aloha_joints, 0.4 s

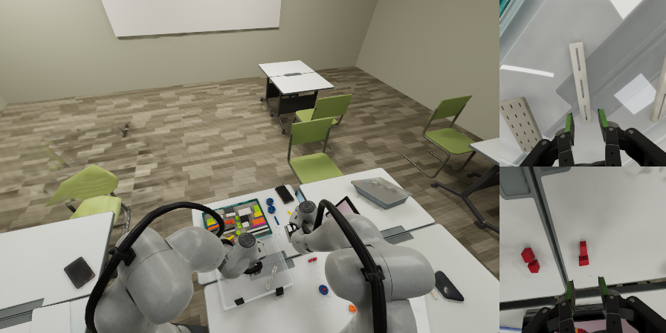R joints 27 9 -21 -143 -25 153 -81, 481 -291 72, 9 -24 -97, 94 34 0, 38. L joints -33 7 -8 -154 3 161 -25, 302 32 30, -1 0 -100, -30 -95 0, 39. Camera -55 5 1137, 70 4 -71, 7 -100 1
[-0.583, 0.127, -0.134, -2.694, 0.050, 2.814, -0.436, 0.45, 0.469, 0.162, -0.373, -2.499, -0.433, 2.672, -1.407, 0.44]

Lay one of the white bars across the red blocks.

[-0.588, 0.165, -0.125, -2.686, 0.070, 2.846, -0.453, 0.45, 0.469, 0.162, -0.373, -2.499, -0.433, 2.672, -1.407, 0.43]
